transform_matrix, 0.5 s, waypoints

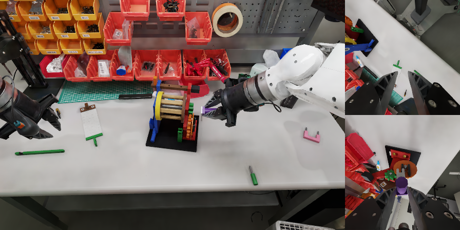R 536 -19 205, 23 64 -74, -95 -2 -30, 24. L 400 406 218, 23 -14 -96, -69 68 -26, 22. Camera 85 38 672, 67 7 -74, 10 -99 0
right matrix: 0.206 -0.952 0.225 0.536 -0.772 -0.016 0.636 -0.019 -0.602 -0.304 -0.738 0.205; gripper: 0.024
left matrix: -0.689 -0.688 0.227 0.400 -0.723 0.676 -0.143 0.406 -0.055 -0.262 -0.963 0.218; gripper: 0.022

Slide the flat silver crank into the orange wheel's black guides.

right matrix: 0.130 -0.973 0.190 0.526 -0.735 0.034 0.677 -0.005 -0.665 -0.228 -0.711 0.214; gripper: 0.000
left matrix: -0.689 -0.688 0.227 0.400 -0.722 0.676 -0.144 0.406 -0.054 -0.263 -0.963 0.218; gripper: 0.023
